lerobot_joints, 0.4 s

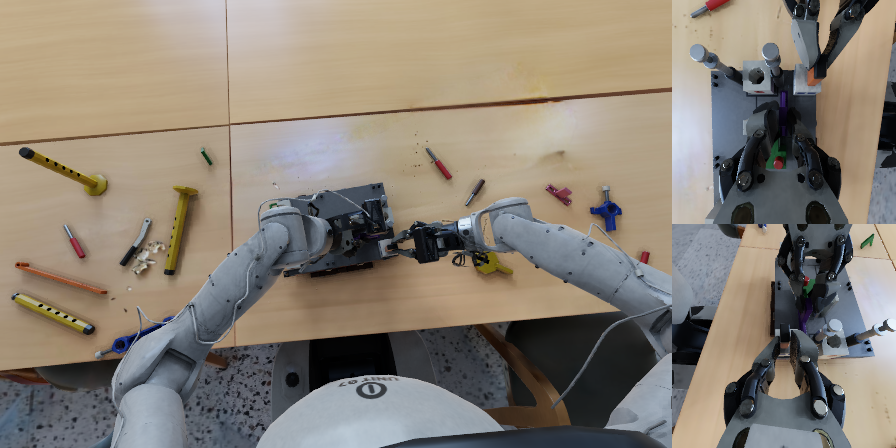R joints -17 -28 -11 -95 -56 -41 -18, 338 -114 117, -2 89 -46, 100 6 6, 13. L joints 53 -68 -40 -97 51 -35 -56, 372 -44 108, 9 -66 -75, -99 -11 -2, 10. Camera 238 32 909, 20 -2 -98, -9 -100 0
{"right_j1.pos": -17.4, "right_j2.pos": -28.1, "right_j3.pos": -11.4, "right_j4.pos": -94.9, "right_j5.pos": -56.2, "right_j6.pos": -40.9, "right_j7.pos": -18.3, "right_grip.pos": 11, "left_j1.pos": 52.6, "left_j2.pos": -68.2, "left_j3.pos": -39.7, "left_j4.pos": -96.5, "left_j5.pos": 51.1, "left_j6.pos": -34.9, "left_j7.pos": -55.7, "left_grip.pos": 8}

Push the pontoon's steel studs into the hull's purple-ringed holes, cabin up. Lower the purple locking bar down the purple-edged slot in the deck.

{"right_j1.pos": -17.2, "right_j2.pos": -28.1, "right_j3.pos": -11.1, "right_j4.pos": -94.5, "right_j5.pos": -56.1, "right_j6.pos": -40.3, "right_j7.pos": -18.1, "right_grip.pos": 0, "left_j1.pos": 52.9, "left_j2.pos": -68.4, "left_j3.pos": -39.4, "left_j4.pos": -95.4, "left_j5.pos": 52.4, "left_j6.pos": -35.5, "left_j7.pos": -54.2, "left_grip.pos": 0}
